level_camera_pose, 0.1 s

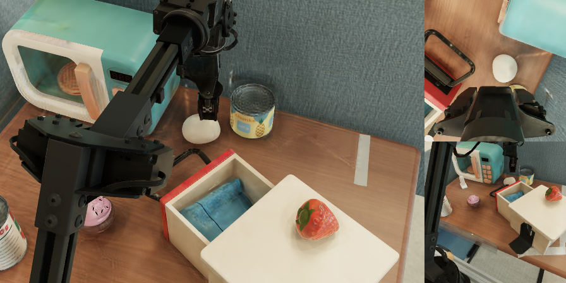R -4 494 482, -1 100 1, 2 -1 100, 48. Camera 596, 0 77 64, 100 0 0
R499624371499600501502499600048

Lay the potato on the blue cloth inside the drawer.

R497626372499600501499499600048
